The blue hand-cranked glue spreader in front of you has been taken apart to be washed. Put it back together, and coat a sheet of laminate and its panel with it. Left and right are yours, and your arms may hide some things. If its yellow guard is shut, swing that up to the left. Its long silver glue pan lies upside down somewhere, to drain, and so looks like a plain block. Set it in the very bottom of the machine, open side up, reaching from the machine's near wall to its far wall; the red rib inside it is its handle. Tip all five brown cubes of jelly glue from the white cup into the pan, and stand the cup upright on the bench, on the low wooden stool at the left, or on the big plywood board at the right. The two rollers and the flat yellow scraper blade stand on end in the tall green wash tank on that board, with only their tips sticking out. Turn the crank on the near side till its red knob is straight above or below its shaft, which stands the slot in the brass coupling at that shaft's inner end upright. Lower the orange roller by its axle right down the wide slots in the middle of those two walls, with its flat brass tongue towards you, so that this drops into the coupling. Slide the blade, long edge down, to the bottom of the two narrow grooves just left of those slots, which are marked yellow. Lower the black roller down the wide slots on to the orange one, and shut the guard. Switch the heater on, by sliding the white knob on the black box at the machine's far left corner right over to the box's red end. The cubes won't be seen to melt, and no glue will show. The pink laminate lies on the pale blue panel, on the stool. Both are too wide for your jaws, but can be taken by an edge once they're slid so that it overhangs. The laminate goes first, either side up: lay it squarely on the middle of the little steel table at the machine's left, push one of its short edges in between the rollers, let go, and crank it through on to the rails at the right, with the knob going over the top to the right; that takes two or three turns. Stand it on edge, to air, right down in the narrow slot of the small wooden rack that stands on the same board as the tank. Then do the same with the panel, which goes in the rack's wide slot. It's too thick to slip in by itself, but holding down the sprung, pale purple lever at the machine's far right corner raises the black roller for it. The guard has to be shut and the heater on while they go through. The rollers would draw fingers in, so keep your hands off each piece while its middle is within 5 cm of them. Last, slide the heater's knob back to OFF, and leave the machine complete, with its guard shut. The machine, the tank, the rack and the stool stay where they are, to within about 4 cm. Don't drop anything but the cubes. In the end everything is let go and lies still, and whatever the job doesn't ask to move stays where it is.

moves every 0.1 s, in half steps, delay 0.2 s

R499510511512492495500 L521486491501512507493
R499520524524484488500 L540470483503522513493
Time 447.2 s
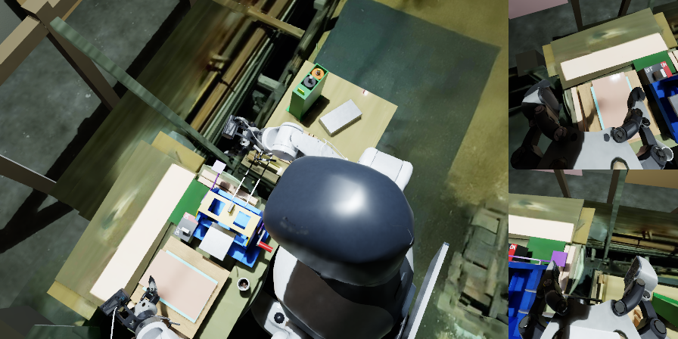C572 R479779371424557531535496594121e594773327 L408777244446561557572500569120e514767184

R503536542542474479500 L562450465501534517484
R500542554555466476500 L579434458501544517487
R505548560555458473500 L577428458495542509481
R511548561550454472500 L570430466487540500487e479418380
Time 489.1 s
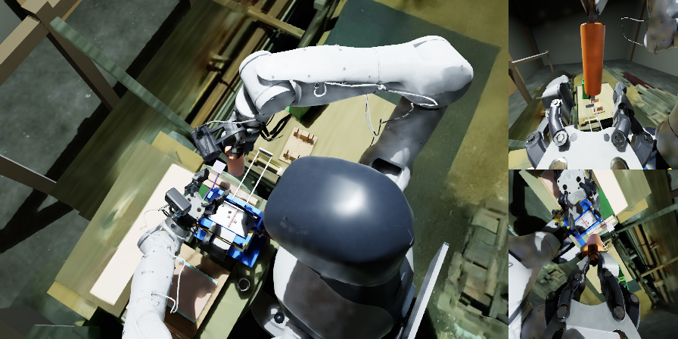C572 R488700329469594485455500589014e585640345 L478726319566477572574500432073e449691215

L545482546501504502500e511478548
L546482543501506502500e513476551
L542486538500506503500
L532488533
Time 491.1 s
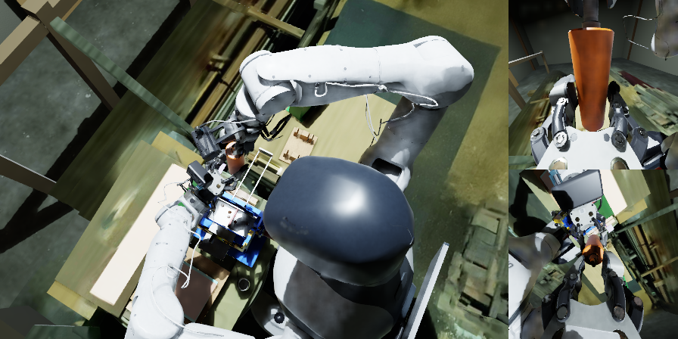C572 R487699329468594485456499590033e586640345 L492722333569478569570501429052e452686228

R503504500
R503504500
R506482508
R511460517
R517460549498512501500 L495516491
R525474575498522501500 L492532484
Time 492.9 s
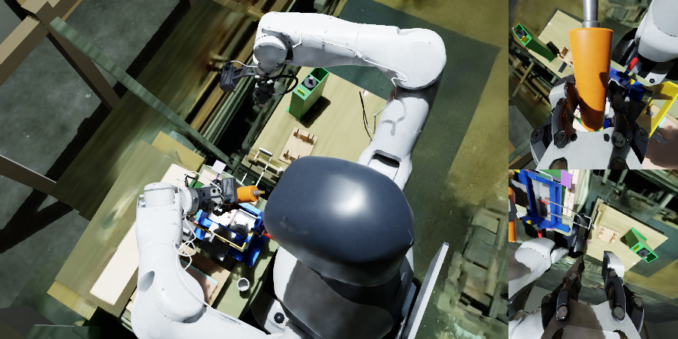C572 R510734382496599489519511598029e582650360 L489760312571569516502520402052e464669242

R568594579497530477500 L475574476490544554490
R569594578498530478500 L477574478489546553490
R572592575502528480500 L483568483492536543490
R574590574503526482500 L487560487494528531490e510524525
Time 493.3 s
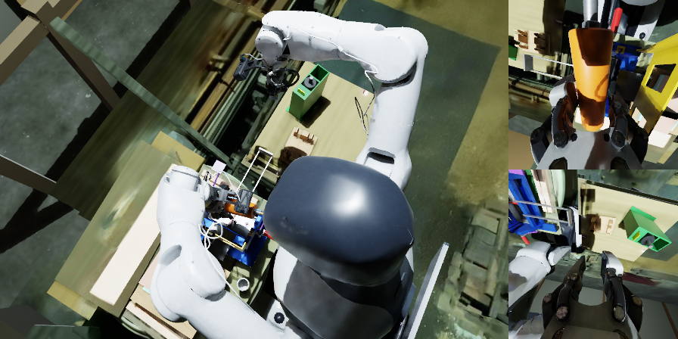C572 R522752398508599487540509591028e575656366 L484775306540591492465508407052e472668251

R575590573503526482500 L488552492496516517490e485536507
R578590573504526483500 L501544502
R571582561504520486500 L498526504
R563572549504518489500 L494510502
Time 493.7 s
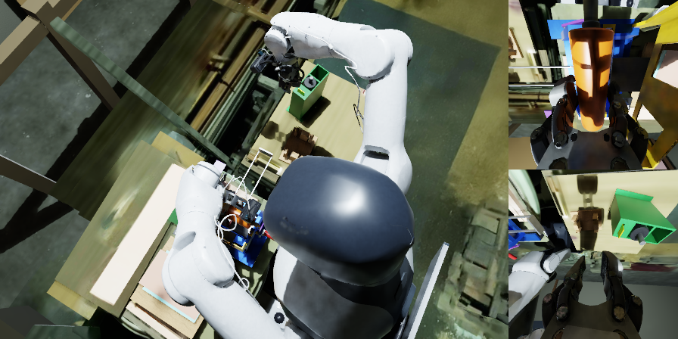C572 R536769413517598488556501583028e572665373 L484785305527595485453499411052e475671256

R545552533503512495500 L491504502e485508491
R535538523503508495500 L492504499e483510488
R517518512 L497502503
R510508502 L496502501
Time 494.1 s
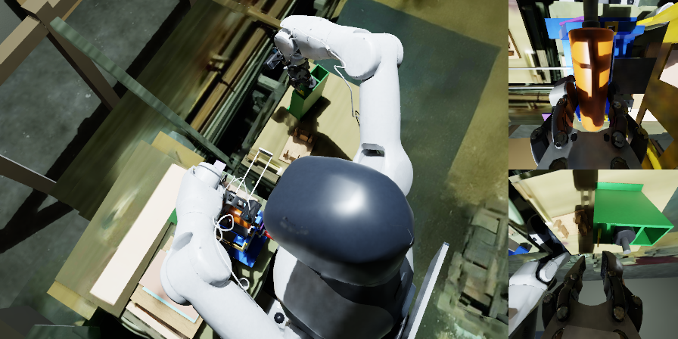C572 R545780421520597489563496578028e571672377 L483787305527595485453499412052e473673256

R504502499 L494502499
R504502499 L494504499
R503502497 L494504499
R503502497 L494502499
L494502499
L493502501
L493502501
L493502501
L494502502
L494502502
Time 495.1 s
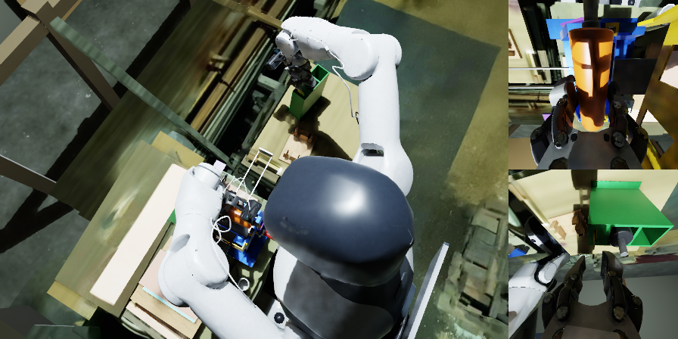C572 R546781422521597489563495577028e570674378 L484787305527595485453499412052e472674255

L493502501
L494502499
L494502499
L494502499
L494502502
L494502502
L496502501
L496502501
L496502501
L496502501
L497502500
L497502500
hold
R500516503 L494512499
R500530503498504501500 L493522501
R501540502 L494528499
R498542501500504500500 L497530500
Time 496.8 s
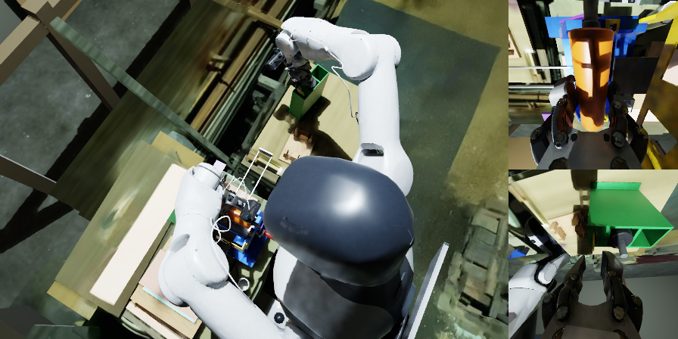C572 R546784422521597489564495577028e570675378 L483788305526595485453499412052e472675256

R498540501 L494524502
R500536500499502498500 L490516503
R500520500499502498472 L493516504501500502490e488518495
R499508498500502500472 L497520500501500504490e486518493
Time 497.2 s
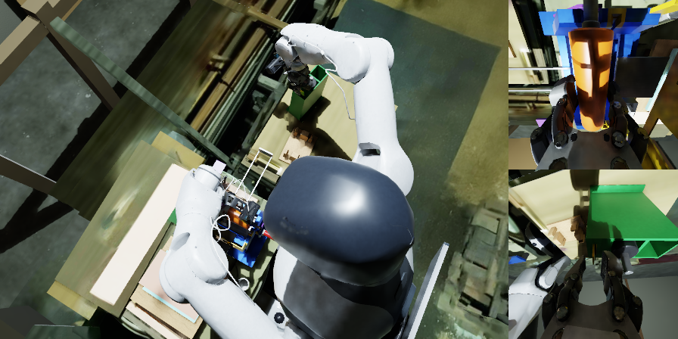C572 R546791423521597488566495575028e568680380 L482793305526595485453499412052e471679257

R497502500500500500484 L500528500504498505490
L500536500505500506490
L500548500504500507490
L502554499502500506490
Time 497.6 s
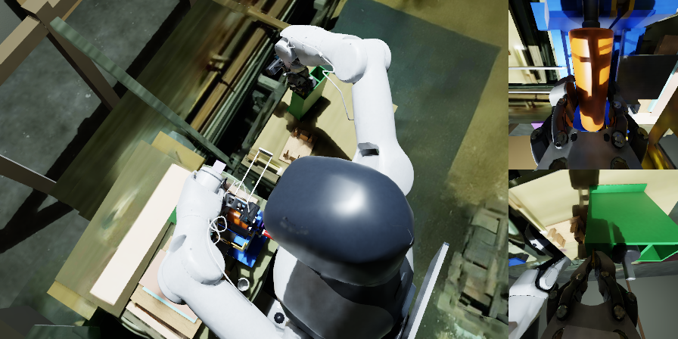C572 R546792422521597488566495575003e567681380 L481798305523597487454499411052e470683256

L500546497
L502536499
L498528501
L497526500
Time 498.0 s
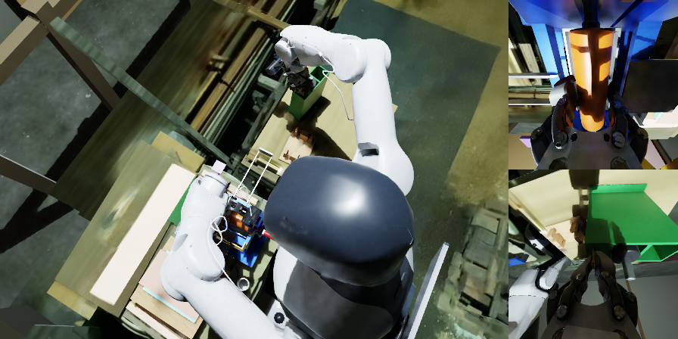C572 R546792423521597488566495575003e567681380 L482807305520597488454499411052e469688258

L497516500
L497506500
hold
hold
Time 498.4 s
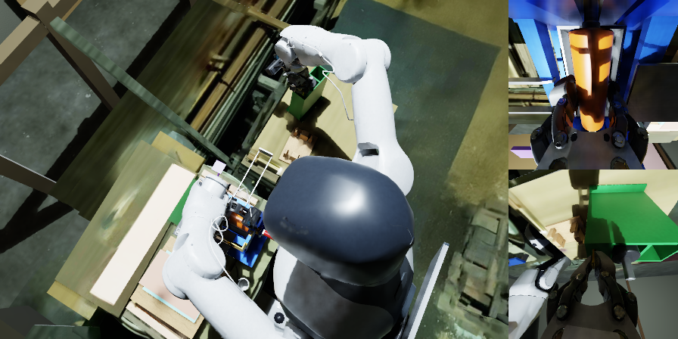C572 R546792423521597488566495575003e567681380 L482810305520597488454499411052e469691258

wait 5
R499484498 L500500500500500500514
R497468497
R497440497 L500476500
R497422497 L500454500500500500493
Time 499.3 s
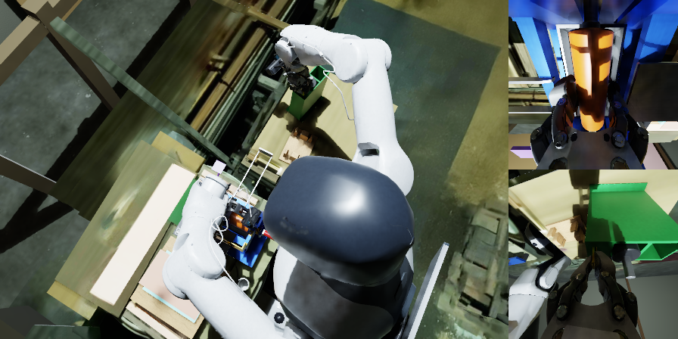C572 R546789422521597488566495575003e568679379 L481810305520597488454499411062e469689258

R495408497 L501422502500500500491
R495402497 L503404500500500500494
R495400497e531454477 L502400506503498500500
R496400498e528458477 L505406509504494499500
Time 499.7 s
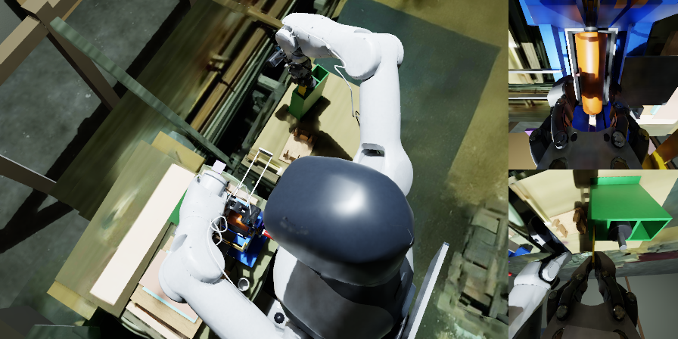C572 R546773421522597488566495575003e572670376 L481796306520597488453499412057e469681255

R493402498 L507432531517474496491
R493402498 L508458553532454495491
R465420482511488514498 L507470546526446494487
R434436467522476526497 L509468536518444493492e493476472
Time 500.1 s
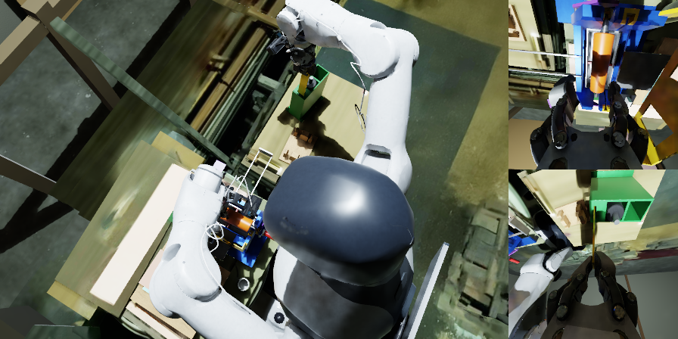C572 R546754420522597487566495575003e578661371 L481782313521598505471511405049e468671249

R412478443524466532497e537446451 L506466529511446494489e507468484
R404512434524460535498e536466465 L498464523503448497492
R411544420519456533497 L500460518499448496490
R410554416518454534497 L503454516495450494494
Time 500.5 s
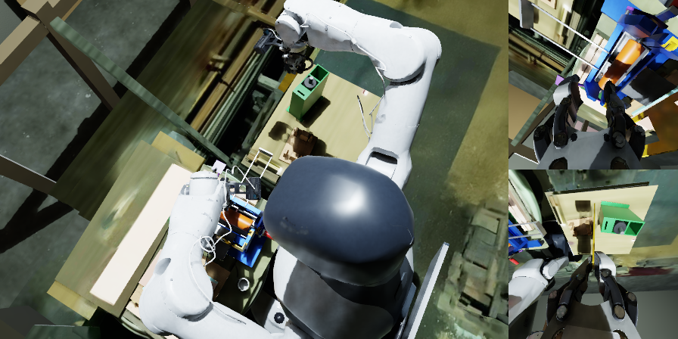C572 R529749412501600507549494587003e584654364 L482776320519596522512520403036e467666243

R417558408514454535497 L503448510491452492500
R418556404512452540497e540536527 L502446509488454492500
R423550397508448545497e548552536 L501446504485462491500
R426546388504446546497 L500448500485470489500
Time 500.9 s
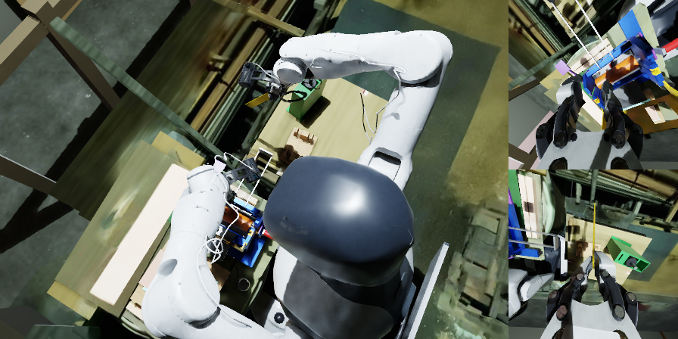C572 R511760396470594516520490598003e590656365 L483766322517596523548512413031e471660243

R442538385497446547498 L497458497488480489500e510488497
R456534383493446545497e537576539 L495468497489486493500
R473526382486446543498e539584538 L500484500495492497500
R479518377480446542498 L500494500
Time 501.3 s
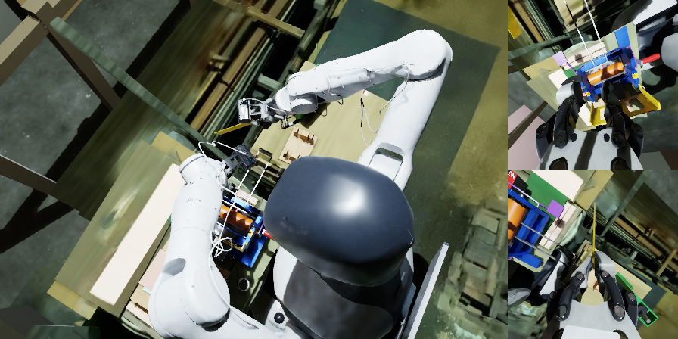C572 R497767373437577498483489598003e598667372 L483757322521596517562500422031e474656243

R496514382473450540497
R510514380468450539498 Le486510493
R517512404467464535497e535618518 Le485512494
R519510422463478530498e544628503 L504502499
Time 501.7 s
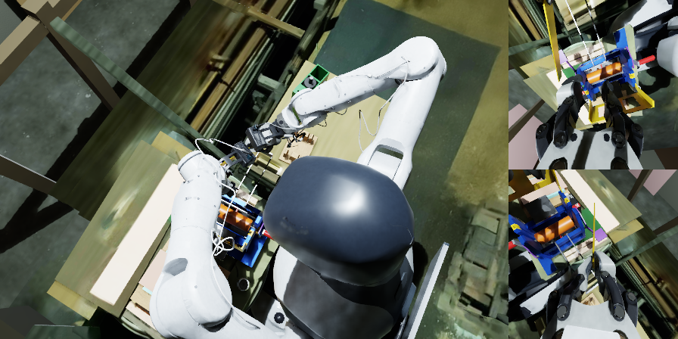C572 R495769347425551458448493585003e604686377 L482756322520597516563500423031e475656243

R514504447471486521497 L504502499
R510504466480492514498
R501500486490496510498
R499502496e509524495
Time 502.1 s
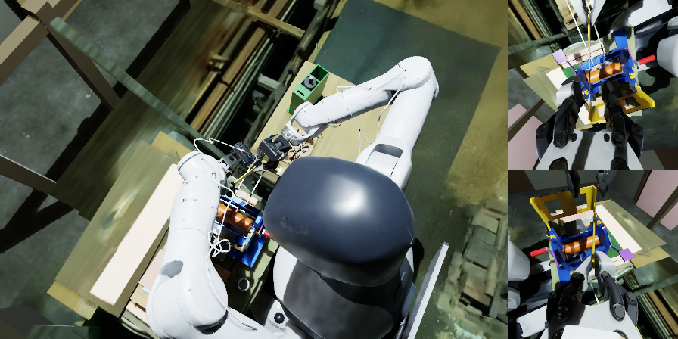C572 R499769335425528440437500578003e610704378 L483756322520597517563500423031e473656242

hold
hold
hold
hold
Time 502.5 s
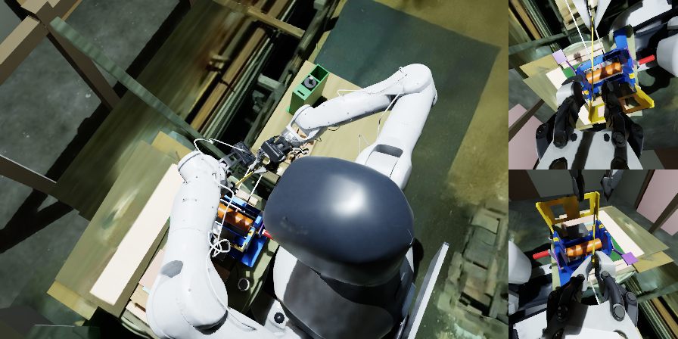C572 R499770334425526439437500578003e612709377 L483756322520596516563500422031e473657243

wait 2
L503516503
L507532505
L509542505498502501500
L509544505
L508540506
L507536505
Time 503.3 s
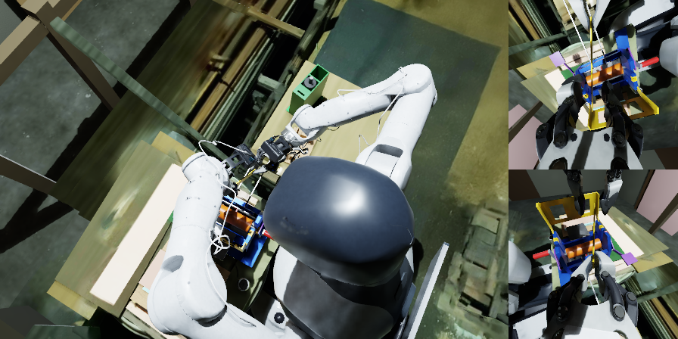C572 R499770334425526439437500578003e612709377 L485763323520597516563500422031e473660245

L503522503498500501469
L501508502498500501469
L498500501500500500481e493506498
Le492506496
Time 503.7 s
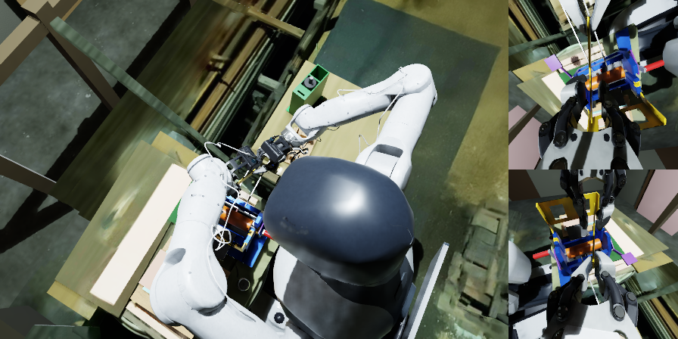C572 R499770334425526439437500577003e612709377 L485768324519597515563500422003e472663247

hold
hold
hold
hold
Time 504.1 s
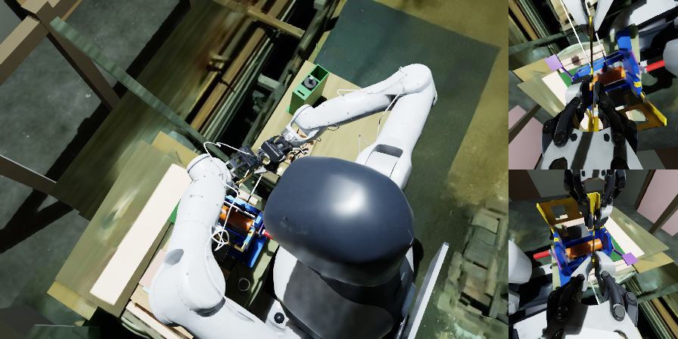C572 R499770334425526439437500578003e612709377 L485768324519597516563500422003e472663247

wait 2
R501500502502500499531
R501500502502500499531
R502500499499500498524
R502500496497498500506
R503502495
R502500496
